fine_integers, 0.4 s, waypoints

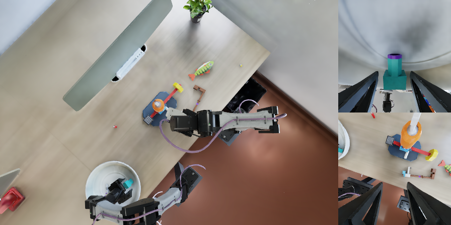R 230 -18 258, 26 16 -95, 33 -94 -7, 48. L 228 413 41, -10 -39 -91, 98 -21 -1, 62. Camera 240 50 1176, 7 -7 -100, -75 -66 0
23043,-1833,25779,-29554,-4794,-4378,4837,22827,41281,4121,22126,17980,-4793,6155

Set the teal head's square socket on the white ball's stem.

23043,-1833,25780,-29554,-4794,-4379,4840,22920,41073,3917,22207,17895,-4780,6154
